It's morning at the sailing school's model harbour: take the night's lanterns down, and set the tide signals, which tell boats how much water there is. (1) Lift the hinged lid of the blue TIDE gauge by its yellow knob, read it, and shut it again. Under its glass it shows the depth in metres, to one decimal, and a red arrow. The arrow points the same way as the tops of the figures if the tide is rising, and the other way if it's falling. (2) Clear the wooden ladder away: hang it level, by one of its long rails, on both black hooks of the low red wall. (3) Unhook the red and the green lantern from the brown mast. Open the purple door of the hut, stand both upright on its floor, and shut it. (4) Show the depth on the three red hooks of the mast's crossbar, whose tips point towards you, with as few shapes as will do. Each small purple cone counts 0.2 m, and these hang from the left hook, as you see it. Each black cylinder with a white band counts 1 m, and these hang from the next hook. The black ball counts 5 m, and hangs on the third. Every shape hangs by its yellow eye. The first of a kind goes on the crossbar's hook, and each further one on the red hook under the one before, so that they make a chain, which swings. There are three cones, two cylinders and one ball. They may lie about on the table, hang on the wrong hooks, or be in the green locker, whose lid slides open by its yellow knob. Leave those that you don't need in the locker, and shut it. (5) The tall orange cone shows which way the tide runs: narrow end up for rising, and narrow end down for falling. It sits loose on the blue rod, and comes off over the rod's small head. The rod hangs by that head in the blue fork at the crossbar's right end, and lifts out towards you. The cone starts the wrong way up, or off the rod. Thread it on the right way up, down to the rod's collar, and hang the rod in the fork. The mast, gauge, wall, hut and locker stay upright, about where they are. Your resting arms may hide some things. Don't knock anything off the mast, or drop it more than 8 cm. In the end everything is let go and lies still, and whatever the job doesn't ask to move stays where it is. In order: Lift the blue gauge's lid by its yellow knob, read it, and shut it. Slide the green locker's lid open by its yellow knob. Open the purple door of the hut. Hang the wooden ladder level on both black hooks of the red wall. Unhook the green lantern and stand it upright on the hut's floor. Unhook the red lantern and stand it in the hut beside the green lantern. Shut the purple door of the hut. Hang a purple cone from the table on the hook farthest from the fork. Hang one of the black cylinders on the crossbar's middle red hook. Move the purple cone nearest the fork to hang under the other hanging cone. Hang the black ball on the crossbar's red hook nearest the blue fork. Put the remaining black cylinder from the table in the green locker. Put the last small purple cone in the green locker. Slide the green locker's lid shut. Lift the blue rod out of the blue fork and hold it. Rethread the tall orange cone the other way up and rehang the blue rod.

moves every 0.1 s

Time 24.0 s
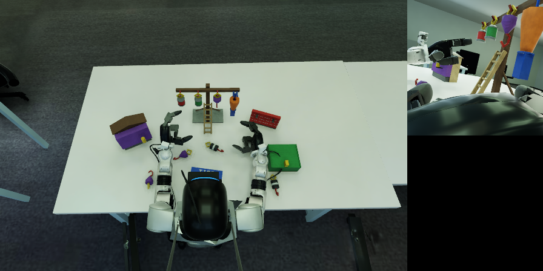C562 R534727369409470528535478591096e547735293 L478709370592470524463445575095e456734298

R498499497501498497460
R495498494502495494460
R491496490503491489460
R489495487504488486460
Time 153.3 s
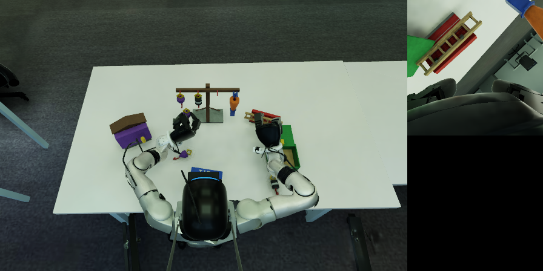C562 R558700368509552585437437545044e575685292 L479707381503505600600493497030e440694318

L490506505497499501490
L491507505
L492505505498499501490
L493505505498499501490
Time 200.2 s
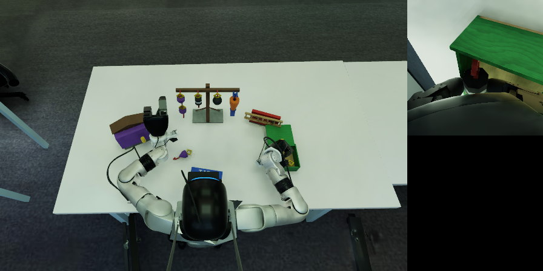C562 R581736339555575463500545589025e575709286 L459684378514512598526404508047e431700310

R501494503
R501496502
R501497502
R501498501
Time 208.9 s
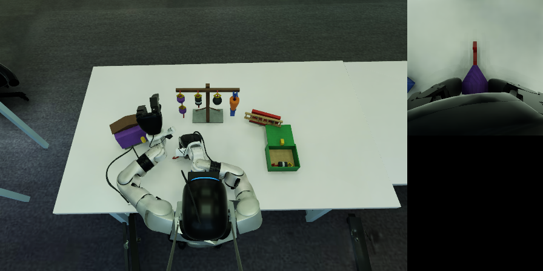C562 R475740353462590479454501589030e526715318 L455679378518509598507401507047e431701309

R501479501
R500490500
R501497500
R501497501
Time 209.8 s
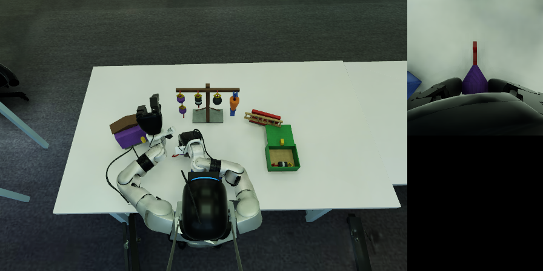C562 R475736353462590480455501589030e526713319 L455679378518509598507401507047e431701309

hold
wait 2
R510499502501501502490 L498498500500501497500
R521498505502501505490 L496497499500501495500
R531497505503502507490 L494495499500502492500
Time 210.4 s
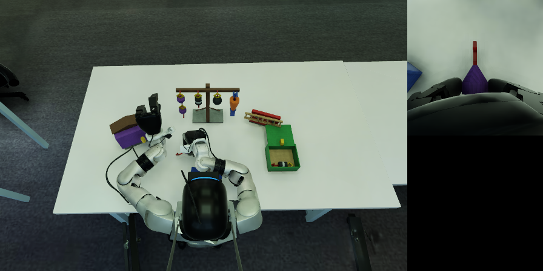C562 R481736355459589481457499590029e531714319 L454678378519508598504400507047e431701309

R533494503503502509490 L493494499500502491500
R527493501503502508490 L494494499501502492500
R527491499502504508490 L495496499501502493500
R531491499501506508490 L496496498500502494500
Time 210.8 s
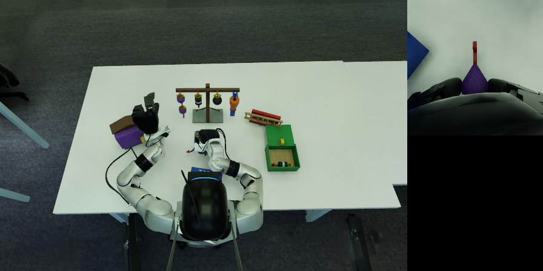C562 R493734356451586487462493592029e542717316 L453677377522506597495400507047e430702309

R536491499501507508490 L496496498500501494500
R538491497499508506490 L497498499500501496500
R537490496499508505490 L497500500
R536490495499509505490
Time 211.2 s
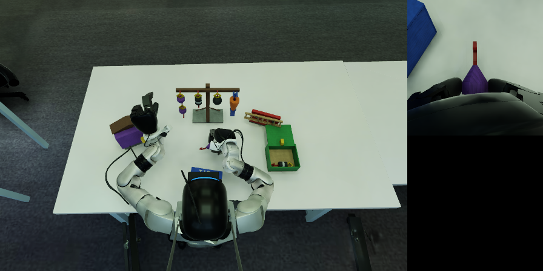C562 R506731356446584492472491595029e552718311 L452676377523505597491401507047e430702309

R536491495498510504490
R537491495498511502490
R538491495498511501490
R538492495499511500490
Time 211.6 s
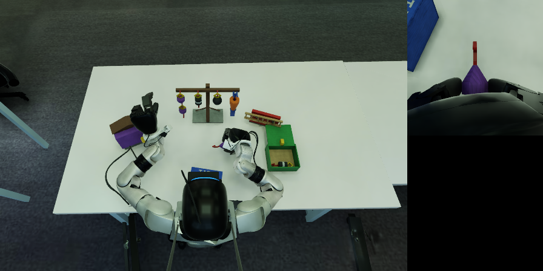C562 R520728356444583499485491599029e560716307 L452676377523505597491401507047e430702309

R539492496499512499490
R538493496499512498490
R540494496499512497490
R540494495500512496490
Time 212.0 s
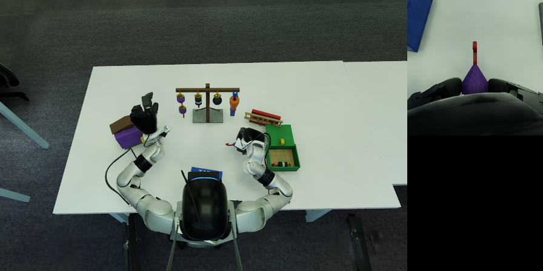C562 R536725355448585508501491600029e567713301 L452676377523505597491401507047e430702309

R540494496501512496490
R540495496502512495490
R541496497502512495490e513490481
R542496497503512494490e512490482
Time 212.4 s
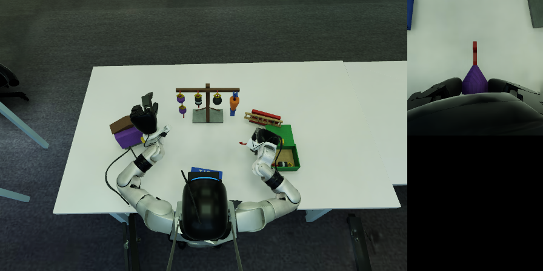C562 R550723354456588517515488598029e572710295 L452676377523505597491401507047e430702308

R542498497503512495490
R542500496504512495490
R543500497505512495490
R543501496506512496490
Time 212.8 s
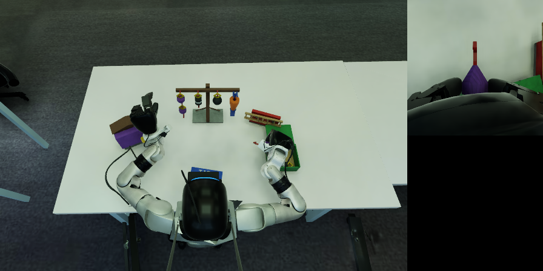C562 R564724352464590527527483595029e574710288 L452676377523505597491401507047e430702308

R544503494506512497490
R540503494506512498490
R536506493506511500490
R532508492506510501490
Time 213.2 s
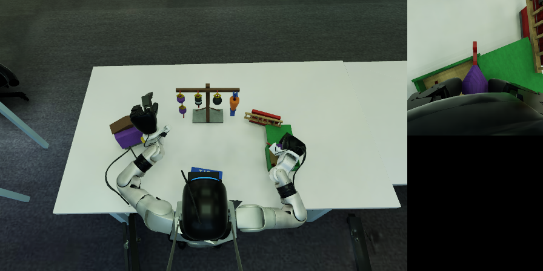C562 R578726350470588537540476589029e574713282 L452676377523505597491401507047e430702308

R524507493504507501490
R513508497503503500490
R505513498
R503513498
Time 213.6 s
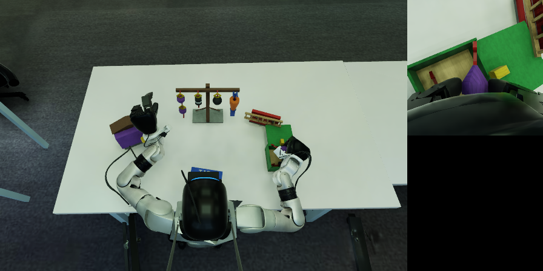C562 R582730350471586542543473586029e573716279 L452676377523505597491401507047e430702308

R503512498
R502513498
R501514497
R502511497
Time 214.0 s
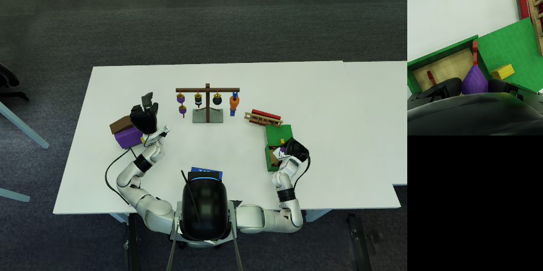C562 R582733350471586542544472586029e572718279 L452676377523505597491401507047e430702308

R502511497
R502512497
R502512497
R502511497
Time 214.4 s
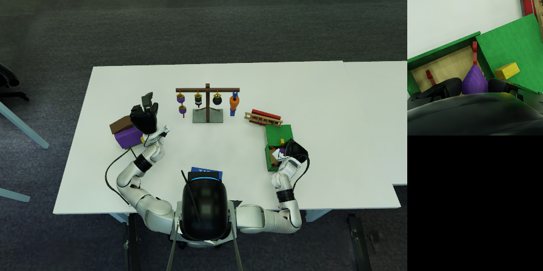C562 R582735350471586542544472586029e572719278 L452676377523505597491401507047e430702308

R502508497
R502506497
R501504497
R501504496
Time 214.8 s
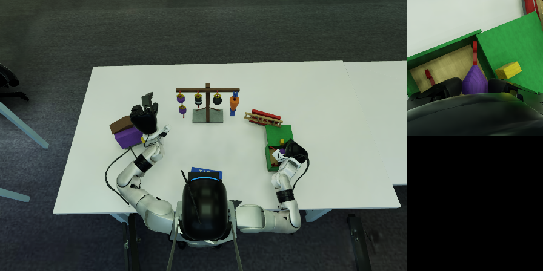C562 R582736350471586542543472586029e571719278 L452676377523505597491401507047e430702308

R501504496
R501504497
R501501499
hold
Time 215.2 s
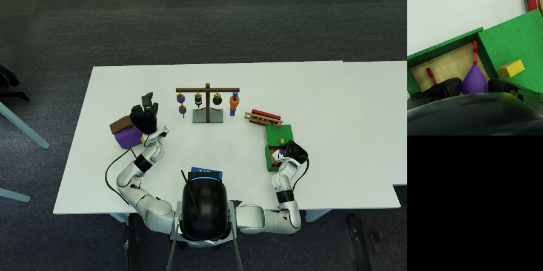C562 R582737349472586542544473586029e571719278 L452676377523505597491401507047e430702308

hold
R500501499499500500516 L497498499500501496500
R500501499499500500516 L494495498501502492500
R501498498499500500509 L492493498501504489500
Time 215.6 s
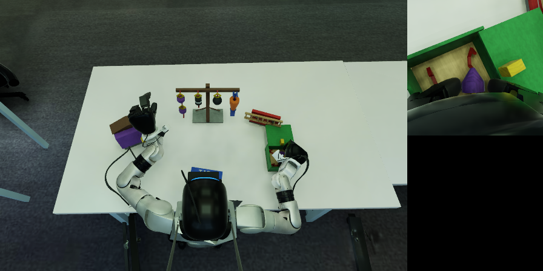C562 R582737349472587541544473586032e571719278 L450676377523504597487401507047e430703308

R501495497500500501508 L493492497501505489500
R503490495500500501507 L496494498501504493500
R505485494501500500506 L499496498501502496500
R506480493501500500505 L502498499
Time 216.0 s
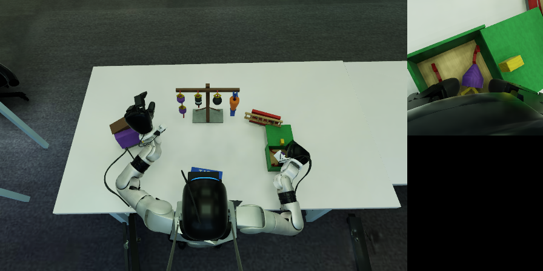C562 R583735347472587540543474586035e572718276 L448674376527500596478403506047e429703307

R506478491501501501505
R505470499498496500500 L502500500
R504466506495491499500 L502500500
R502469517492486497500
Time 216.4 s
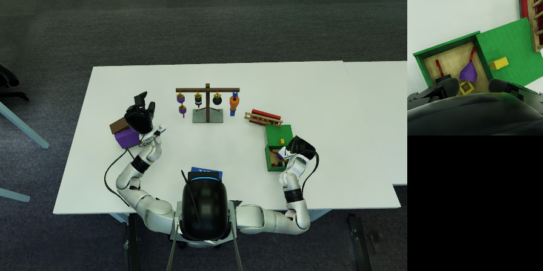C562 R585724348471589535536476590036e576710277 L448674376527500596477403506047e429703307

R501478520492485497500
R501490515493488498500
R501502513492488496500
R501504514492488494500
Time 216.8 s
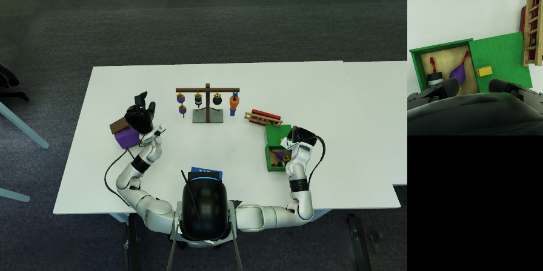C562 R584719354471593524519481596036e577704284 L449674376527500596477403506047e430703307

R501503513493489494500
R502508509491492494500
R502508507491493495500
R502506507492494496500
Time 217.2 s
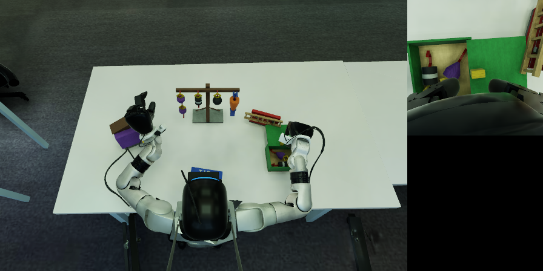C562 R584720358476596513507489599036e576702289 L449674376527500596477403506047e430703307

R501507505493495497500
R500507505493496498500
R499507506493496499500
R499506506493497499500
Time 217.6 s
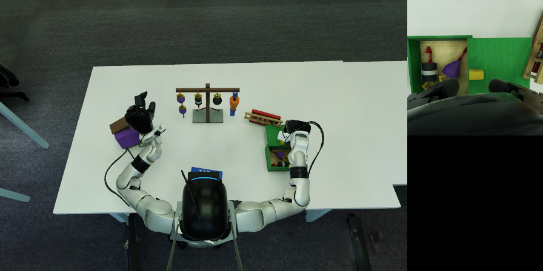C562 R584722360478598503501497600036e575701293 L449674376527500596477403506047e430703307

R500505503495498500500
R500502501
hold
R499498502
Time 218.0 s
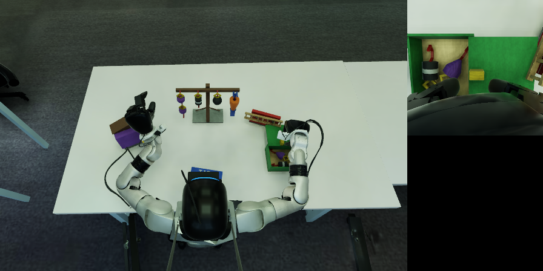C562 R584724360479598499500501600036e574701295 L449674376527500596477403506047e430703307

R499498502
R499498502
R499498501
hold
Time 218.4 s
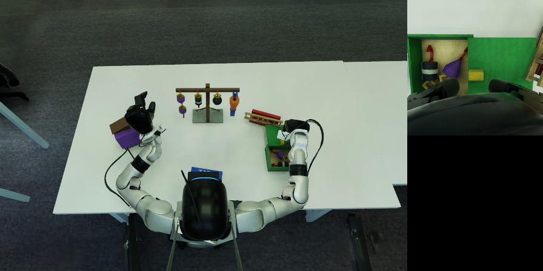C562 R584723361479598499499501600036e574702295 L449674376527500596477403506047e430703307

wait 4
R498509500
R495519500
R494522500
R495519501
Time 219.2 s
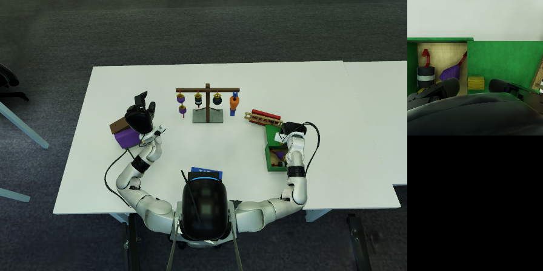C562 R582729361477597499499500600036e574704294 L449674376527500596477403506047e430703307

R498514500
R499511500
R500507499500500499472
R500504499500500499472
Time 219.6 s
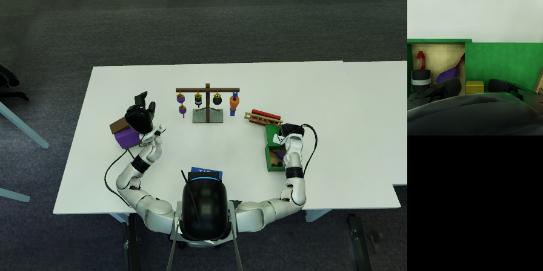C562 R581732361477597500500500600026e574705294 L449674376527500596477403506047e430703307

R500503499499500499480
R500502500500500499492
R500502500500500499492
R500501500500500499492
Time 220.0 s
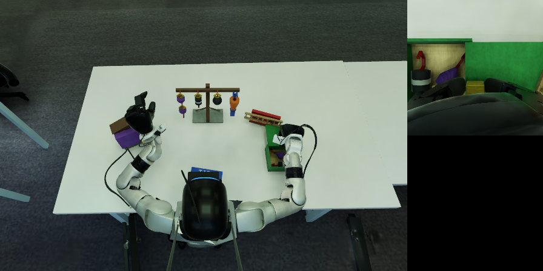C562 R581732361477597500500500600021e574705294 L449674376527500596477403506047e430703307

R500501493
R500501487
R499501478
R499501472
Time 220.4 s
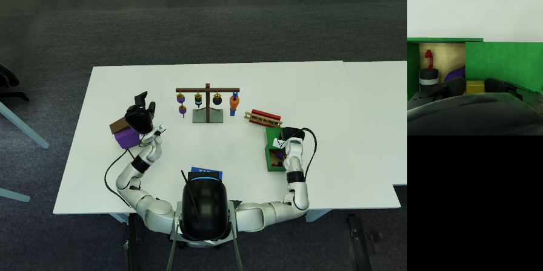C562 R581732356479598501499499600021e576705289 L449674376527500596477403506047e430703307

R499500467
R499501467
R499501474
R499501478
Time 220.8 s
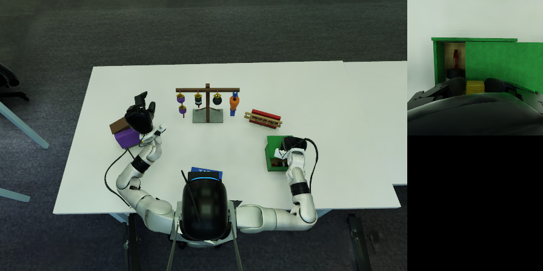C562 R581732346479598501499498600021e578702278 L449674376527500596477403506047e430703307

R500501480
R500501482
R500501485
R501501489
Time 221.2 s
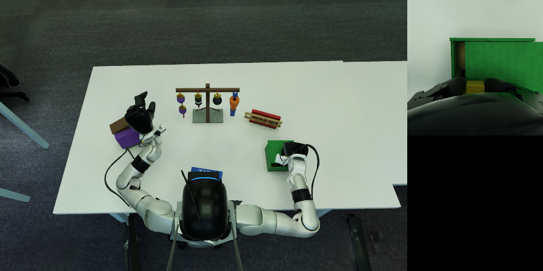C562 R581732341479598501499498600021e578701273 L449674376527500596477403506047e430703307

R501501490
R501501491
R501500490
R501501489
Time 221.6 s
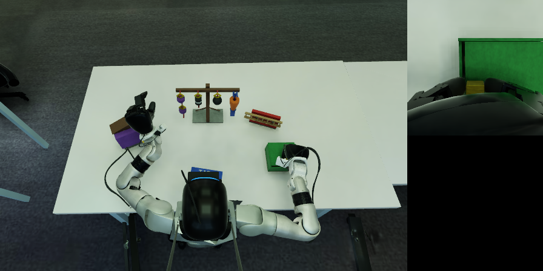C562 R581732338479598501500498600021e578701270 L449674376527500596477403506047e430703307

R501501490
R501501494
R501501497
R501501498
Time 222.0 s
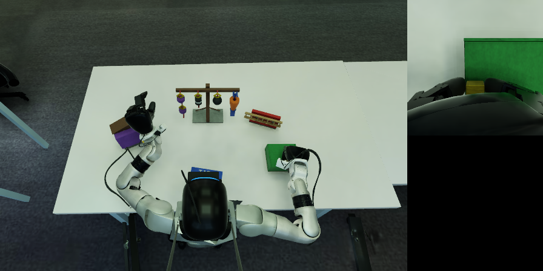C562 R581732336478598502500498600021e578702269 L449674376527500596477403506047e430703307

R501501497
R501501498
R501501498
R501501498
R501501499
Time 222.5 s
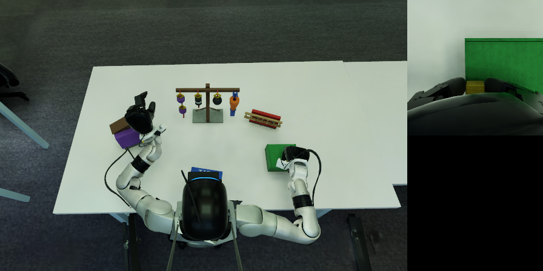C562 R581732336478598501500499600021e578702268 L449674376527500596477403506047e430703307

hold
hold
hold
R501501499499500500526 L497498499500501497500
R501501499499500500526 L495496498500503494500
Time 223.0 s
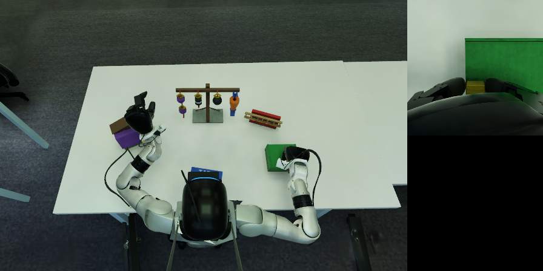C562 R581732336478598500500500600025e578702268 L448673376528499596476403506047e429703307

R501498500499500500518 L493495497501504491500
R501493502501499499513 L492495497501504491500
R502487502501499500509 L495497498501503494500
R503481502502499500507 L498499499500502497500
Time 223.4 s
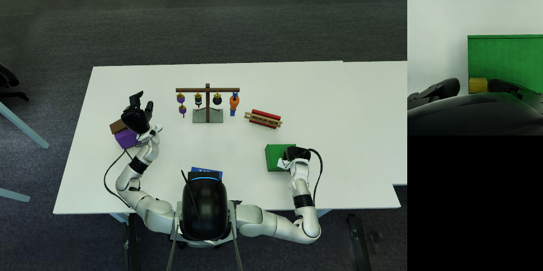C562 R582731335478598498501502600036e578701269 L446672375531495595468406506047e429704306

R503476502502500500506
R504473502502500500505
R500475507503500505496
R497478512504500510500
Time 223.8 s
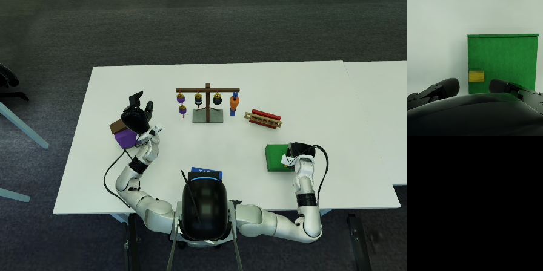C562 R583723336475597500501500600036e578699270 L446672375531495595467406506047e429704306

R491481519506501516500
R487484522505501519500
R482489524505501521500
R480493525505501521500
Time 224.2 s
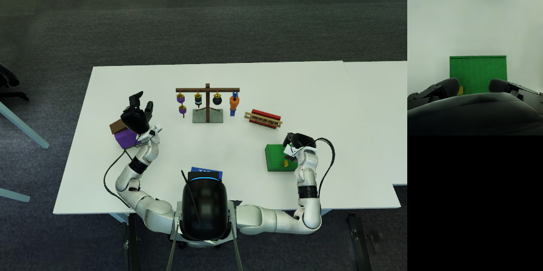C562 R578717345455589507503493600036e578698276 L446672375532495595467406506047e429704306

R478498527505502521500
R476502529505502521500
R475506531504502521500
R475506531504501520500
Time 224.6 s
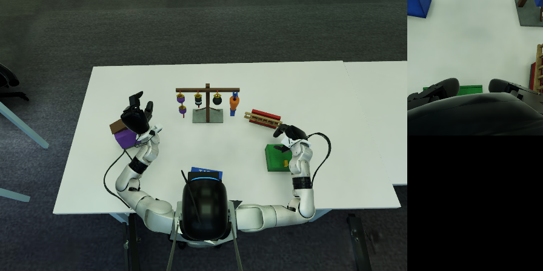C562 R569717355434574513507488599036e577702285 L446672375532495595467406506047e429704306

R483504522502501513500
R483504522502501512500
R480502527503501514500
R481500525503501513500
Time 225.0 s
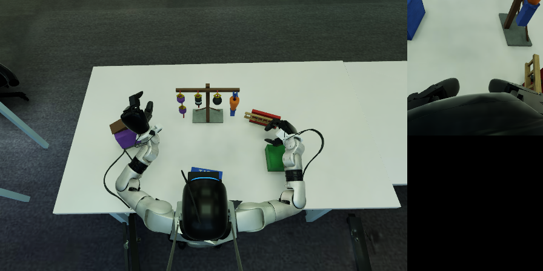C562 R562719364422560515510488599036e573707294 L446672375532495595467406506047e429704306

R481500525501501513500
R478499527501502514500
R479497526502501513500
R479497525500503512500
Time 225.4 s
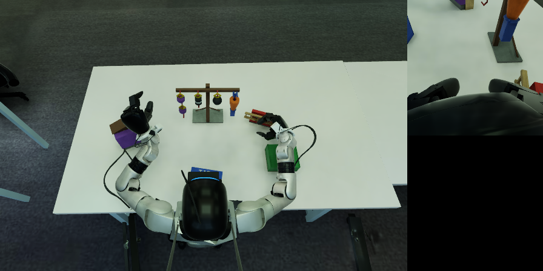C562 R555720372413546517514490599036e568710302 L446672375532495595467406506047e429704306

R475494527500503513500
R474493526500503512500
R477494522500503510500
R478493519500503508500
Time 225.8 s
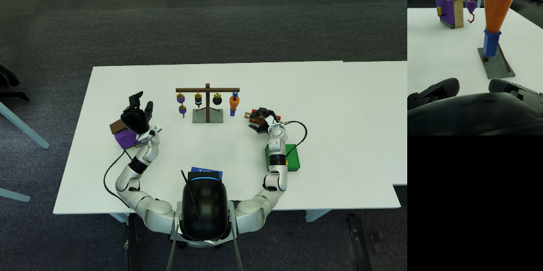C562 R547720380408534520520495598036e562710309 L446672375532495595467406506047e429704306

R479492517500502507500
R482491514500502506500
R485492510501500504500
R487491509502500503500
